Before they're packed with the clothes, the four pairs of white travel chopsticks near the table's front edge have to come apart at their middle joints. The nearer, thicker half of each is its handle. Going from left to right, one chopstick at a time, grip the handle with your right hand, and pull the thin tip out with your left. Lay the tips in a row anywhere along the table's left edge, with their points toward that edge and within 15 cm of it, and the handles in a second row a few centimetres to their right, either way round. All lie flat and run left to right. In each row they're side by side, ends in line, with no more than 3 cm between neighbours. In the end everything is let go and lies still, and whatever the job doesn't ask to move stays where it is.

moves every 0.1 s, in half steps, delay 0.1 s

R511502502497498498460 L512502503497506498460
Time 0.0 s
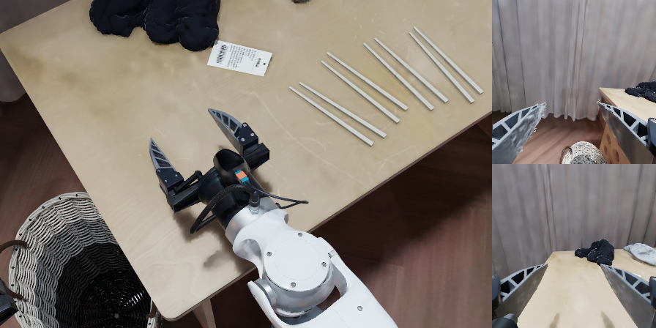C563 R477676353443507582582505557089e558659235 L402679303448510585584490553089e477658181

R518504504493498496460 L527504505493514496460
R548506511489496488460 L559506511486530496460
R565508512483492485461 L585510515478542494462
R587508519481492481473 L607510517473554495475
R593512520479492477489 L621510521471560498490
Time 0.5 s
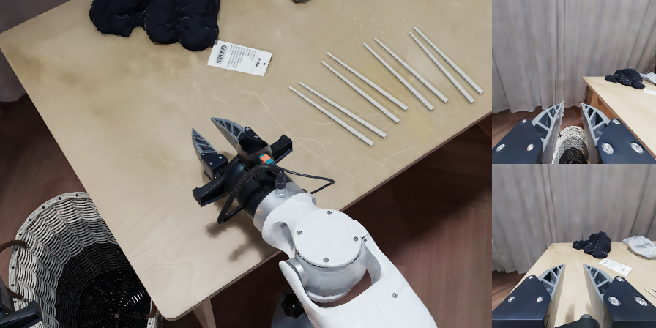C563 R487679355440521577579505561024e564658237 L416682306471524593595491532024e471658177

R598510523478490475500 L623510522468562502500
R597508522477490476500 L622506524469562504500
R598506523478492475500 L619504524470562510500
R598510523478490475500 L620506527471562513500
R598510523480490476500 L620508527472562515500
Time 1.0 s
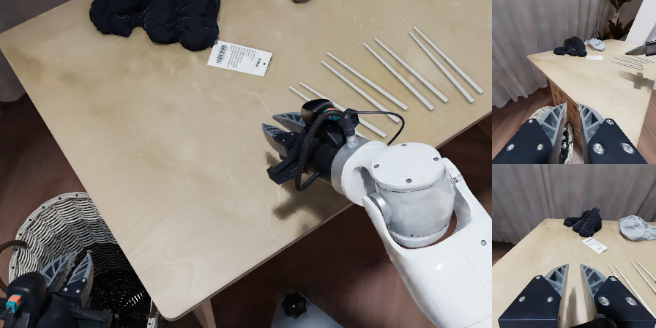C563 R511683359440550563574504567018e580653246 L449686310522552583597494478018e451657181

R602512526479492473500 L617508528474562519500
R600512522479492473500 L617508528476560523500
R598512523480490471500 L617508528477562526500
R591514521481492474500 L606506526482556524500
R582512520483494478500 L589504527487548525500
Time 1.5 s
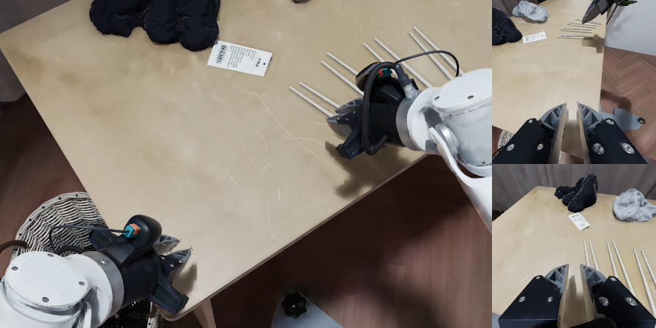C563 R534686363450574545568501573018e595643261 L481690315548574547572497431018e433654207

R558508513489496484500e537448539 L561504519491534518500
R539504510493498489500e528460527 L538500514497522512500
R520506503497498493500 L515502507499508506500
R506504499 L505500503
hold
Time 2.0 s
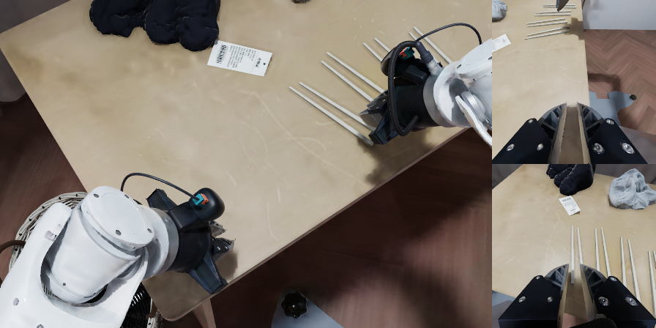C563 R545688366457582538566500575018e602633269 L493691318548582532556500417018e431648226

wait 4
R501512498
R501524498
R503540499
R503546499
R503540499
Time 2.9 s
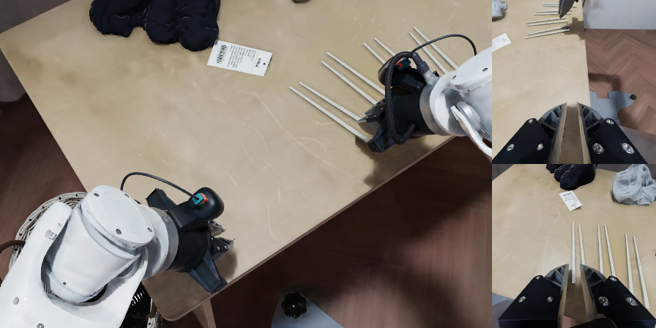C563 R545693366457582538565500576018e602634268 L492691318547582532556500417018e431648226

R503534499e501498506
R501518503e503494507
R503508499
hold
hold
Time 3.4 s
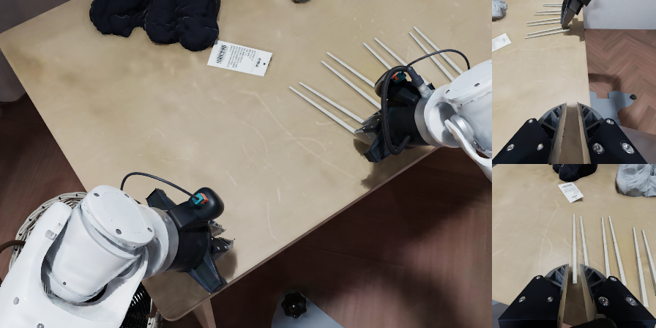C563 R545699365457582538566500575018e601635269 L492691318547582532556500417018e431648226

hold
R501512503
R501526503
R502528501 L500502500
R501524498
R502516501 L503502499
R500512500 L503504499
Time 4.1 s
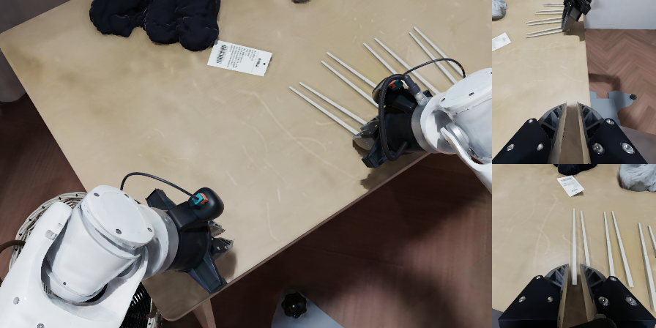C563 R545704365457582538566500575018e600636269 L492691318547582532556500417018e431648226

R499504502500500500483 L503504499
R500502500500500500483 L501506498
R502502501500500500494 L503506499
Re506492506 L501506498
R500492500e508488505 L503506499
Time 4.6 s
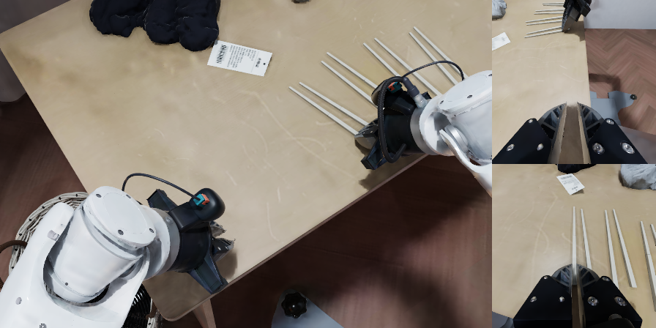C563 R545705366456582538566500575006e600635269 L493692318547582532556500417018e432648226

R501480498 L501506498e513510494
R489468491500488500496 L501506498e513510494
R478464482500476500496 L506504499
R466472464500458500496 L503504499
R454480453500444500496
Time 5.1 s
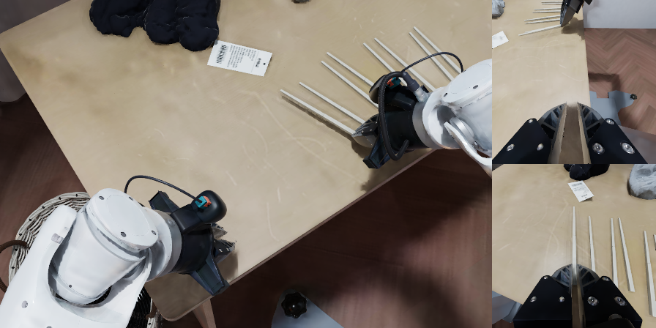C563 R542699362452582532555500583006e603630272 L493693318547582532556500417018e433649225

R452490444501438498496 L500504500
R450494443501438498496
R450500443498438499496
R450498448500438500496
R451502451501438498496
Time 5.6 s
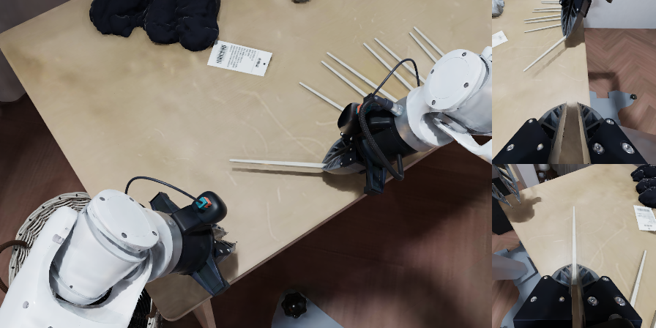C563 R529697347442582500502501600006e605621282 L493694318547582532556500417018e434650225

R446504450502438501496 Le512508496
R445506456501442503496 Le512508496
R445508456501444503496 L504500498
R457506471501460503496
R467506484501476503496
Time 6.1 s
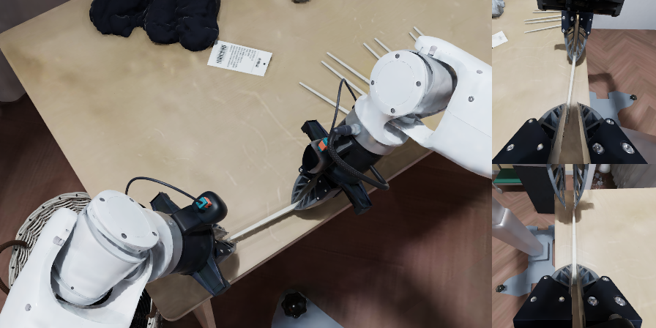C563 R517700334451582471450501587006e597624291 L493694318548582532556500417018e435650224

R484504495501490503496
R492500497e499494506
Re503490507
hold
hold
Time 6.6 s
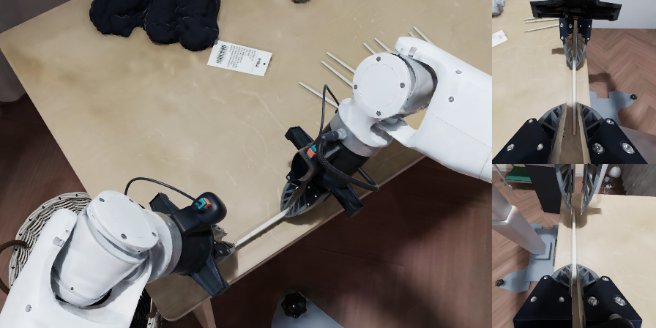C563 R515701332453582468444500583006e594626293 L493694318547582532556500417018e435650224

hold
hold
hold
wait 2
L506518501
L512534503
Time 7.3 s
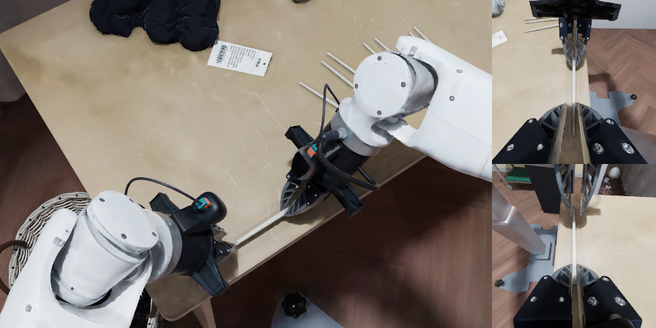C563 R515701332452582468444500583006e594626293 L493694318547582532556500417018e435651224

L509540501
L507534500
Re502486508 L503524499
Re503484511 L502516497
L499510497500500500481
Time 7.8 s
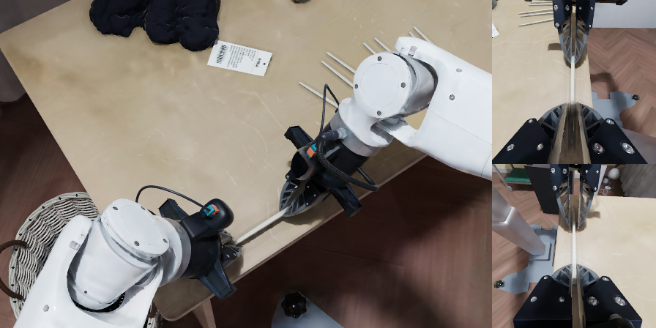C563 R514701332452582468444500583006e595625294 L495701319548582532556500417018e438652224

L499506497500500500481
L498506499500500500494
L498506499e511506497
L493504496e510506495
L492502495
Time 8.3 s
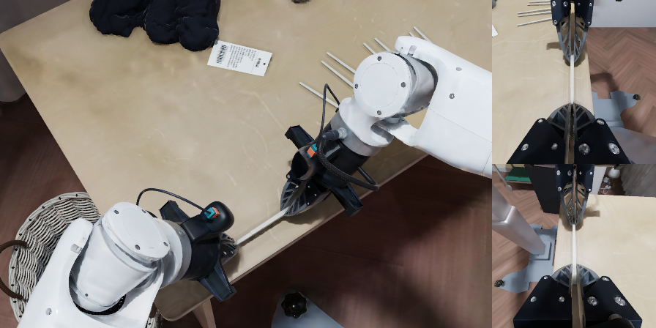C563 R515701332452582468444500583006e595624295 L495701318548582533556501417004e439653223

Re502486508 L476500485
Re502486508 L463502477
R502506501 L454508472
R498512499 L454510472
R498516499 L468512480
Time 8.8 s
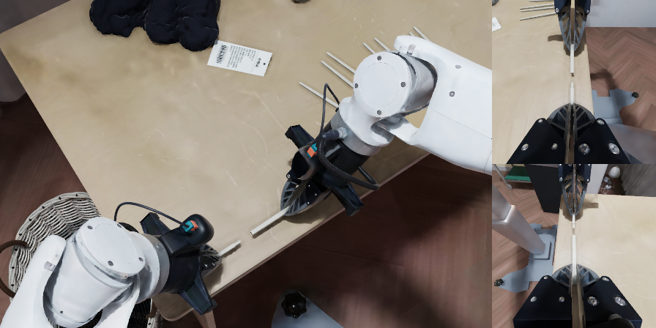C563 R515701332453582468444500583006e595622295 L488702314548581533556500417004e436653218

R498518499 L481512488
R498514499 L493508496
R499510497 L495506497
R498506499500500500514 L498506499499500502515
R499506497498500499513 L497504501499500502515e513506498
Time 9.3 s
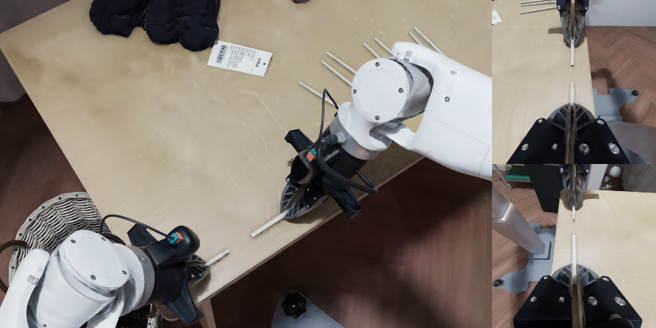C563 R515704332453582468444500583007e594624295 L485704312548581533556500417005e434653215

R499504497498500499509 L497502501499500502511e513506498
R498502499e502488508
R498488499e507480507 L498488499
R503474502 L498474499
R516464517502516501500 L504458512
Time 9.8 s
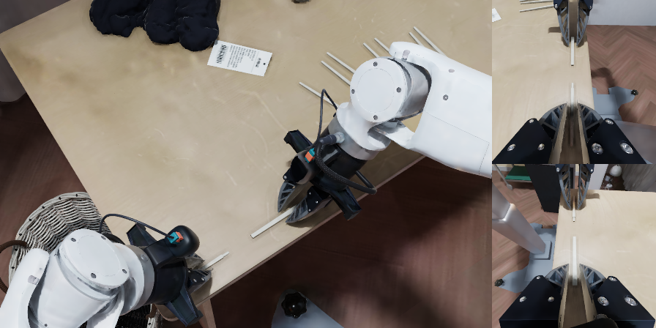C563 R515703332453582467444501583017e595621296 L485703311547582532556500417017e435653215

R529462532502532501500 L510454522
R558474550499552497500 L516460531
R571484560498564499500 L518470535
R584496566498568496500 L518482535
R586502563496570495500 L517488534e529500532
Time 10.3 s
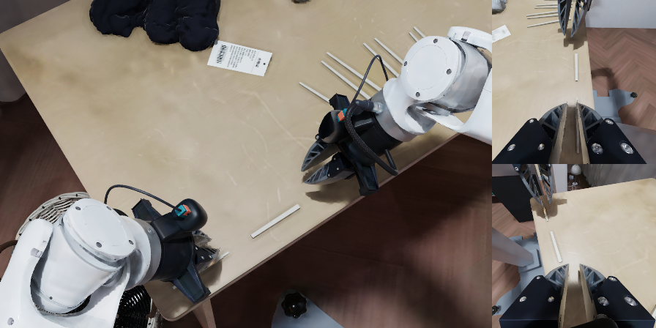C563 R524695345442581491483499599017e603607294 L488695317548582532556500417017e435652221

R584510562498570496500 L514494527e529502525
R588518559497568493500 L514496523
R586522558497566493500 L506500513
R582522561499566494500 L500498507
R564518545498550496500 L498498503
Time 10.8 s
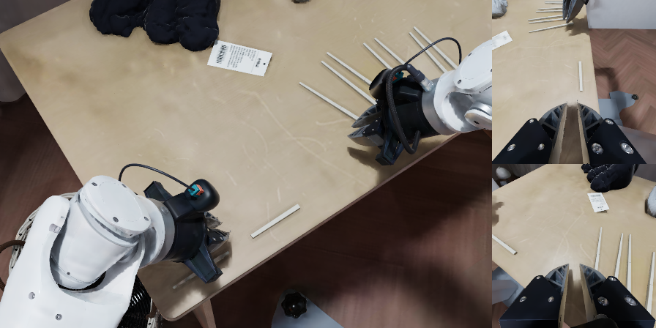C563 R543696364448581526545500589017e605589296 L491694322548582532556500417017e439652226

R545516530499532497500 L498498503
R524508518501516498500 L498498503
R512506503498506499500
R507504500
R507502500
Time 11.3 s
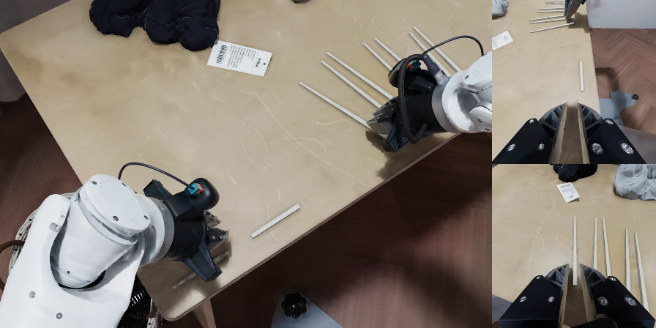C563 R550698369454582535561500579017e605590295 L491694322547582532556500417017e440652227

R507502500
R507502500
R504502500
hold
hold
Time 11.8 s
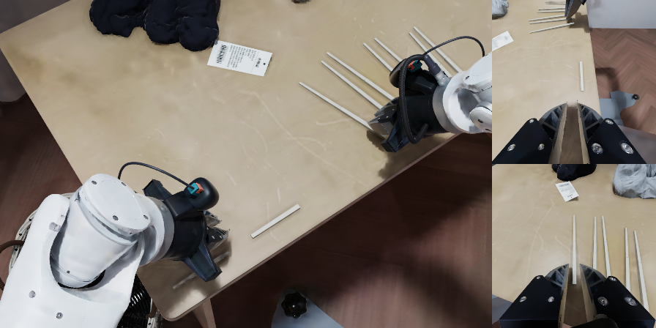C563 R550698369455582535562500579017e605590295 L491694322547582532556500417017e440652227

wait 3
R502514501
R502528501
R497530498
R496522500
R496514502
R496510502
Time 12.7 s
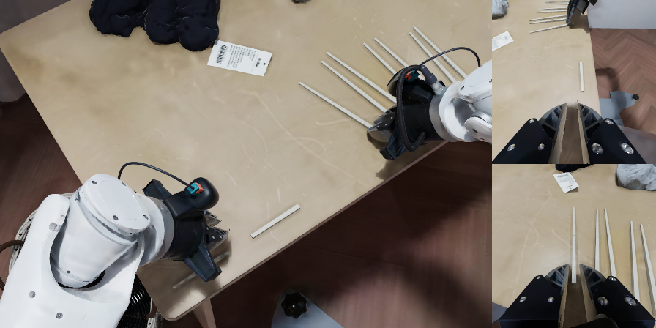C563 R551704369455582535562500579017e606597294 L491694322547582532556500417017e440652227

R497504501501500503483
R498502499499500502483
R499504497500500500494
hold
R498492496
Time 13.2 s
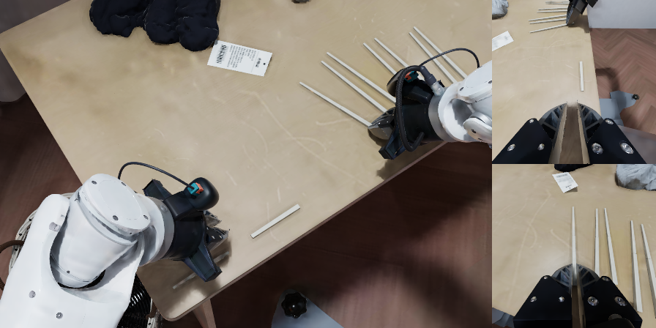C563 R551705370455582536562500578006e606598293 L491694322547582532556500417017e440652227

R496482495
R483472485500484500496
R466470472500468500496
R444476454498448499496
R425480442500434500496
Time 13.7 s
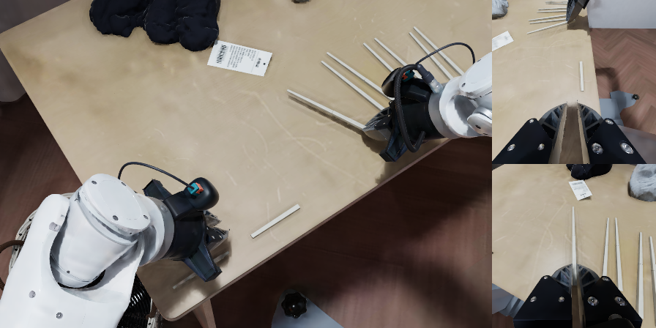C563 R546700364450582527548500588006e605594295 L491694322547582532556500417017e440652227

R415484443501432503496
R413488443501432503496
R411492450501434506496
R411496450501434506496
R412504448501434506496
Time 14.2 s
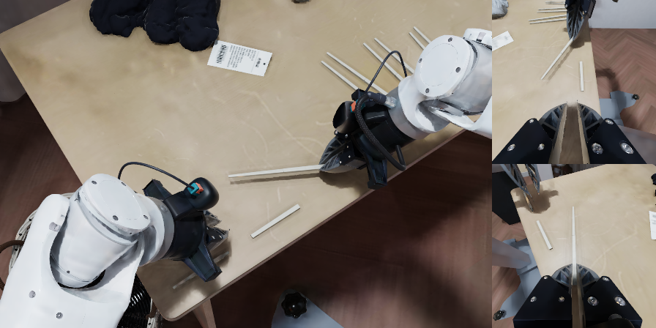C563 R527699347445583491485501599006e602609294 L491694322547582532556500417017e440652227

R412506448501434506496
R431508464502452504496
R450506478502470504496
R477504491501486503496
R491500499
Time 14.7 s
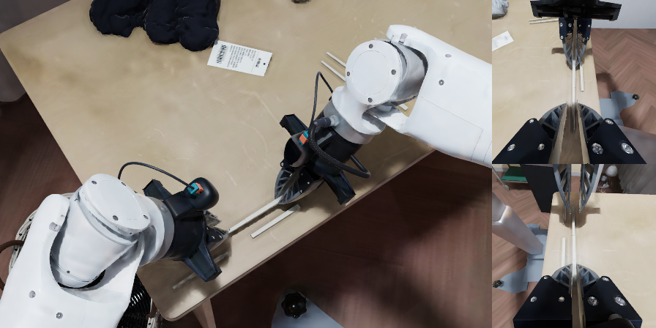C563 R512701337452582468445500583006e592623298 L491694322547582532556500417017e440652227

hold
hold
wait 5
L504516500
L510534504
L511538502
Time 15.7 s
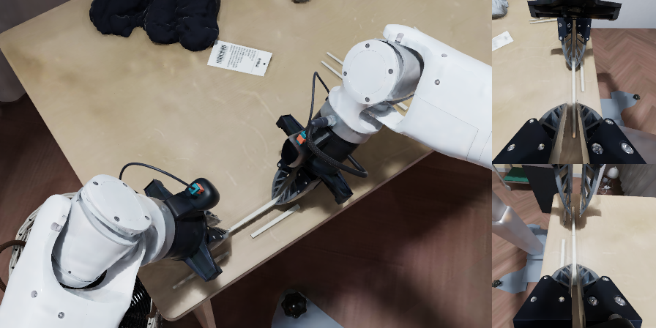C563 R511701337452582468444500583006e591624298 L491696323547582533556501417017e440652227

L508532498
L504522498
L502516497
L503508499500500500482
Re500488507 L503504499500500500482
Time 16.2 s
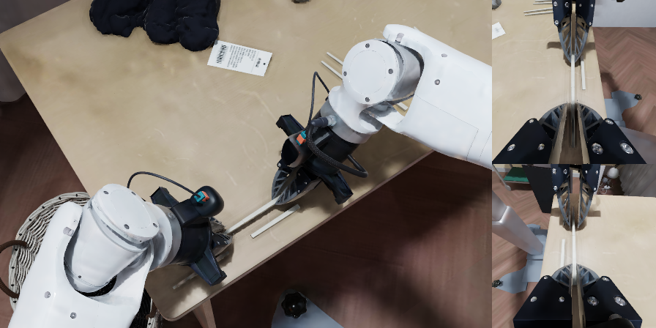C563 R511701337452582468444500583006e591624299 L492701323547582532556500417012e443653226

Re502486508 L501504498500500500494
Le514506497
L498500496e510506495
L497498493
L479500485
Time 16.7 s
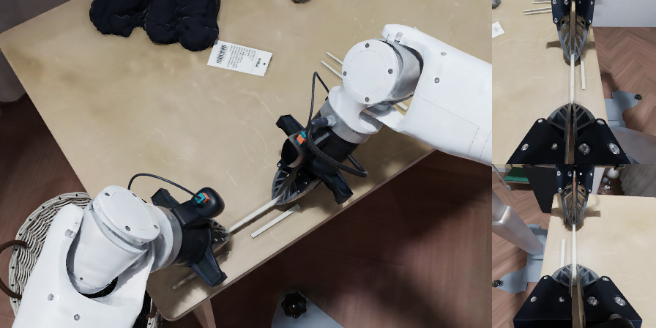C563 R511701337452582468444500583006e591622299 L492702323547582532556501417004e444654225

L464500475
R502506501 L452506470
R501512498 L452508470
R501516498 L466512479
R499518497 L479510489
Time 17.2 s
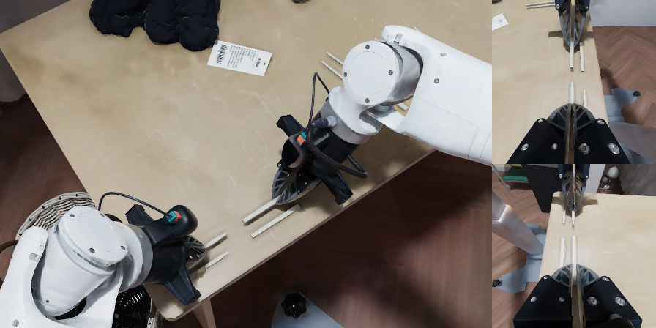C563 R512702337452582468444499583006e591622299 L483703317547582532556500417004e439654219

R499514497 L492508495
R499510497 L494506499
R498506496498500499514 L498504499500500500515
R498506496498500499513e499494506 L498504499500500500515
R498502499500500500509e499492506 L498502499500500500510
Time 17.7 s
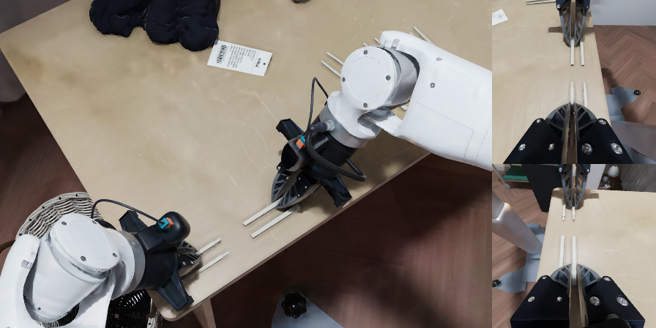C563 R511704337452582468444500583012e590623299 L482704316548582532556500417012e438654218

hold
R502486501 L497486501
R500474500 L500472500
R516466512500512500500 L503458514
R527462524500526500500 L507454523
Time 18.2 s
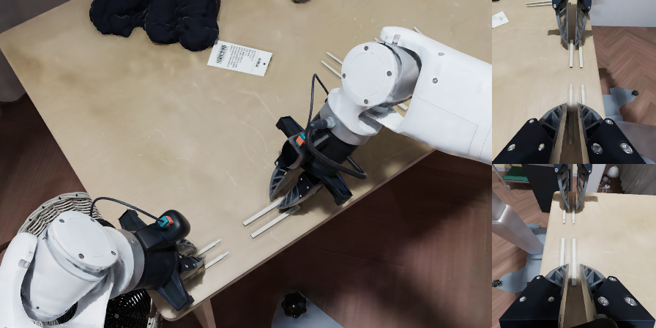C563 R512701337452582469446500584017e592620300 L482701316548582532556499417017e438654218

R555472544499546497500 L514460530
R571482556499558497500 L518470535
R587494561499564497500 L518484535
R588498559499564497500 L517490534
R593506558498564496500 L514494527
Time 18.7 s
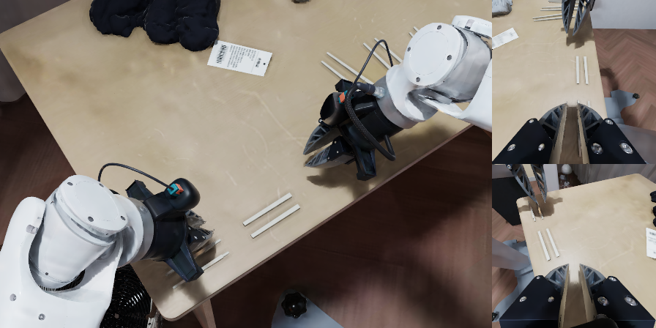C563 R525694352441581495491499600017e602606296 L486694323548582532556500417017e439652226

R591508559498566496500 L510496522
R591512559499566494500 L506500513
R589516558498566496500 L501500506
R584518554497562498500
R582520553498560496500
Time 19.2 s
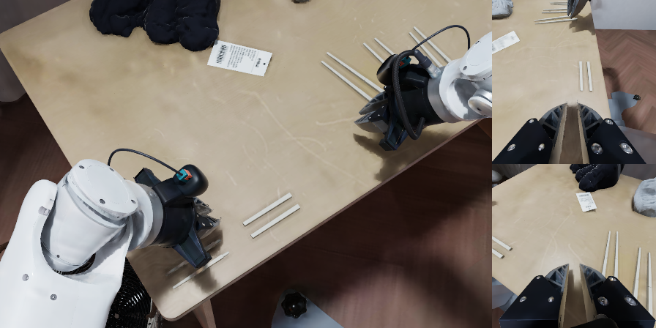C563 R546695369449581529550500587017e605592295 L488694327548582532556500417017e441651229

R560516540498544496500
R538516521499526497500
R517510511500512500500
R506506501
hold
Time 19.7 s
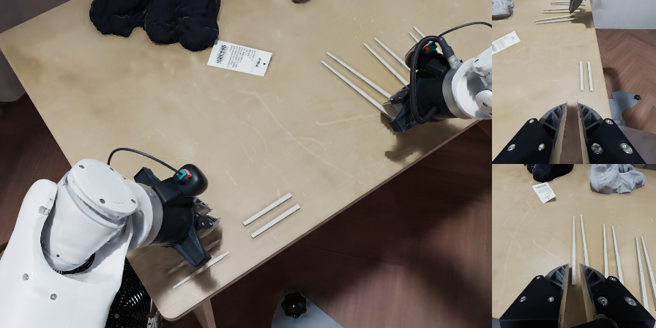C563 R557698377460582541572500570017e605593295 L487694327548582532556500417017e441651230

hold
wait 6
R501514498
R501528498
R499530497
R498524499
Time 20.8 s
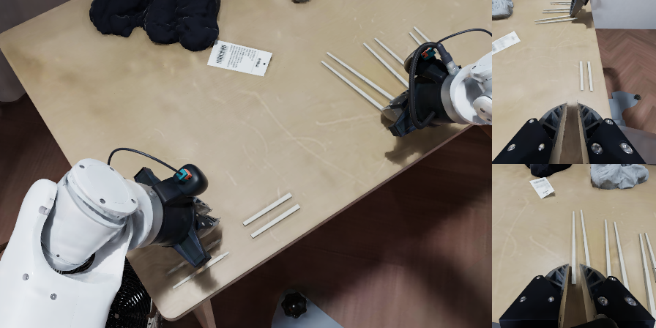C563 R557702376460582541572500569017e605596294 L487694327548582532556500417017e441651230

R499516502
R500510500
R500504500500500500483
R500502500500500500483
R502502501500500500494
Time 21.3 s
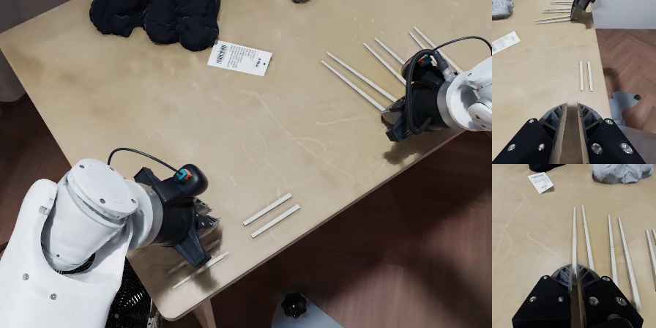C563 R557705376460582541572500569006e605600294 L487694327548582532556500417017e441651230

hold
R501492498
R501480498
R483470489501486498496
R468466480501474498496
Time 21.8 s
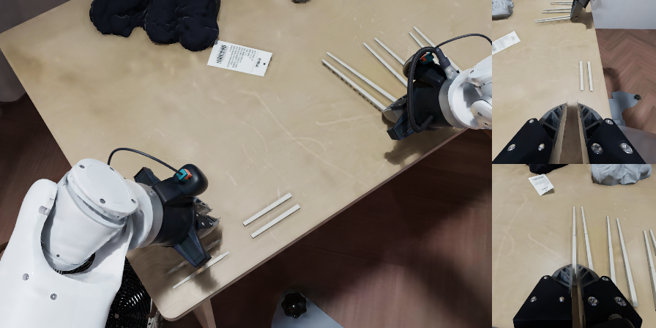C563 R557703376460582540571500570006e605598294 L487694327548582532556500417017e441651230

R442472461500454500496
R425476451502440501496
R412482448501436503496
R409488446501434503496
R408490448500436504496
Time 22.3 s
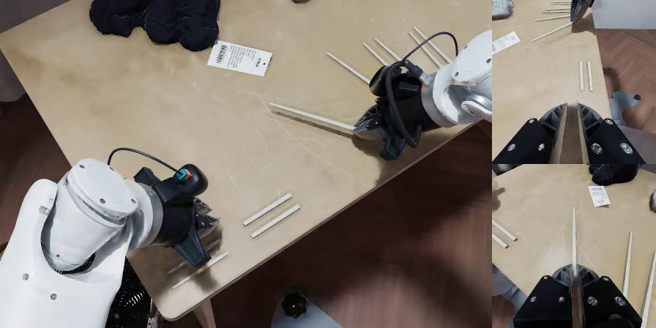C563 R541698363447583516530500595006e604599295 L487694327548582532556500417017e441651230

R408490450500436504496
R407492452501434506496
R407498452502434504496
R410504451502438504496
R414506453501442506496
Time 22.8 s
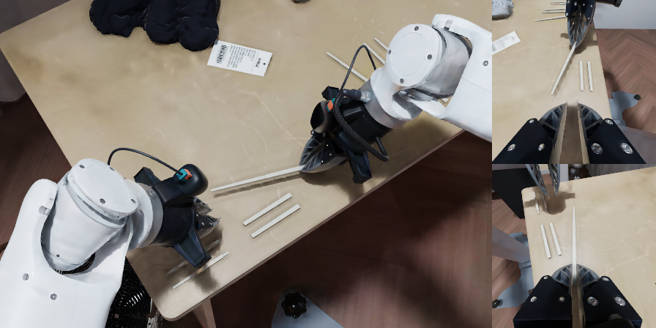C563 R520699348447583482469501595006e597615298 L487694327548582532556500417017e441651230

R437508468501458503496
R457506483501474503496
R482502496500488500496
R494500499
hold
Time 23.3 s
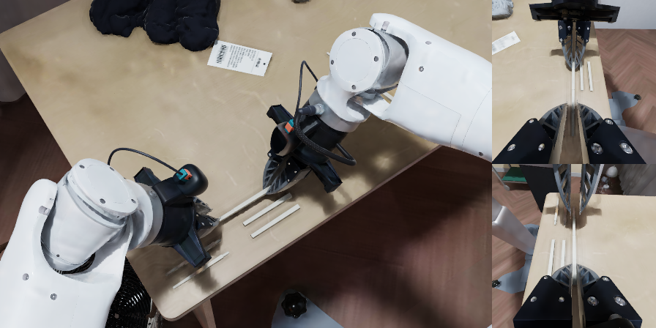C563 R508701341453582468444500583006e587623302 L487694327548582532556500417017e441651230

hold
hold
L503518502
L508534505
L509538501
L507534500
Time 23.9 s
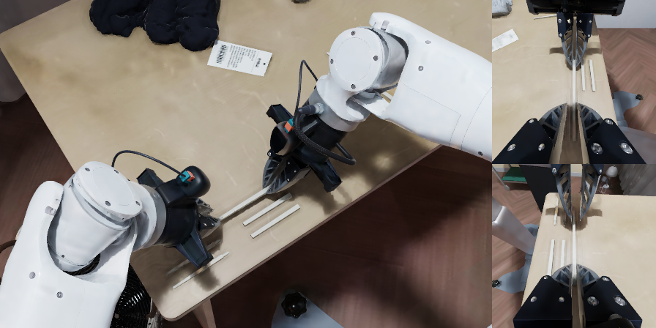C563 R508701341453582468444500583006e587623302 L488697328547582533556501417017e442651230

L503524499
L502516497
L501508498498500499483
L501504498498500499483
Re501488506 L501502498500500500494
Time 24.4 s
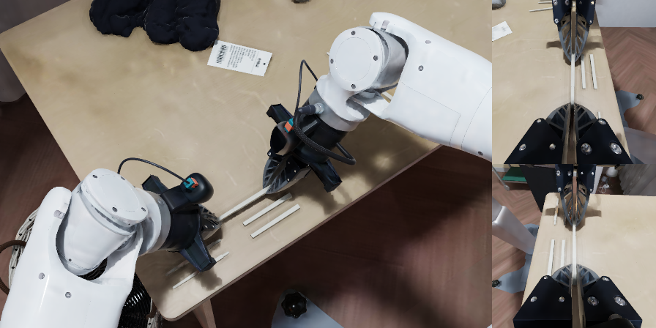C563 R508701341453582468444500583006e587623303 L489702328548582532556500417005e444652230

Re503486507
L497500498
L493498496
L477500484
L464500475
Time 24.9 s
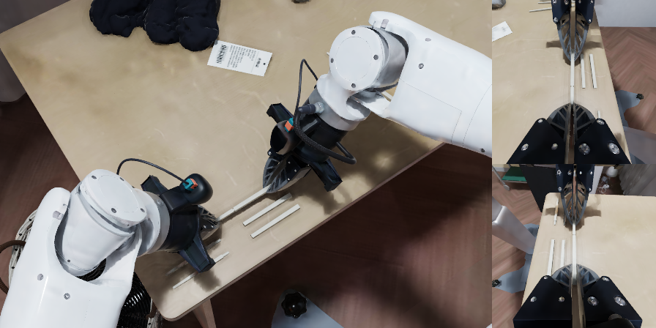C563 R508701341453582468444500583006e587622303 L488701327547582532555500417004e443652229

R500506500 L455506470
R499510502 L457508471e484508464
R499514502 L469512478
R498516499 L484510488
R498512499 L494508494
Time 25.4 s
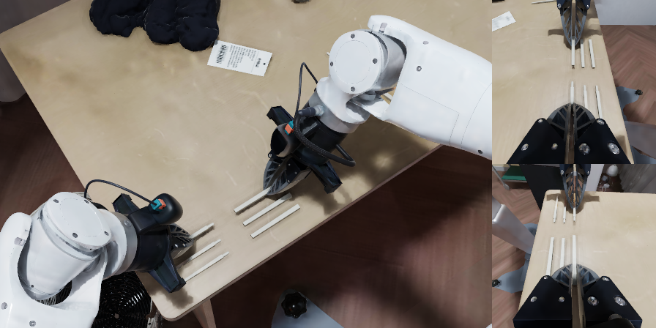C563 R508703341453582468444500583006e587622303 L479703321547582532556500417004e439653223

R498510499 L498506496
R498508499499500502514 L498504499501500498515
R499504497499500502513 L498504499500498500515
R499502497500500500509 L498502499498498499511
hold
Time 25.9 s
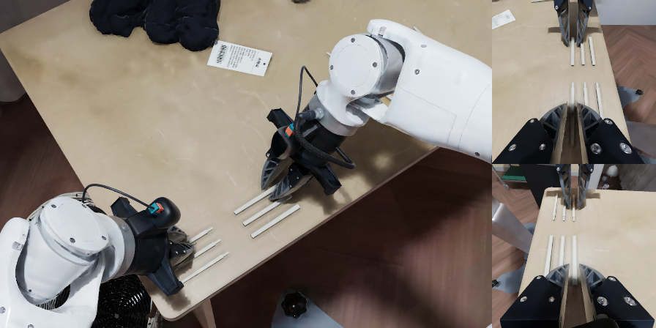C563 R508704341452582468444500583017e586623303 L478704321547582532556500417017e439653222

R500488500 L500486500
R502474501e510478506 L500470500
R517464515500512500500e526466500 L504458512
R534462528500524500500 L508456521
R562470548501544498500 L514462530
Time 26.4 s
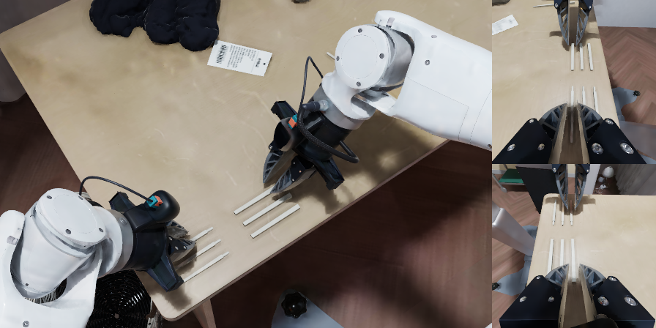C563 R510699343450581470449500586017e590618303 L479699322548582532556499417017e438652223

R581480560501558498500 L518472532
R598490563499562497500 L518484532
R598498563499562497500 L518490532
R599502564499564497500 L515494528
R600504562499564497500 L512498522
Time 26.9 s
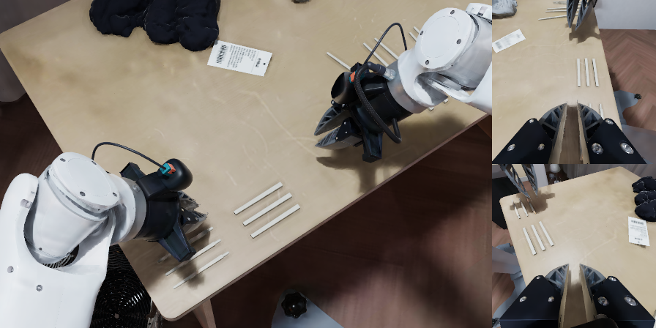C563 R530694360441581501501500600017e601605297 L483694329548582532556500417017e440650231

R602510563498564496500 L505500510e495492511
R599512564498564496500 L502500504e492494505
R596516562499560497500 L494502501
R592518557499558497500
R567518539498542496500
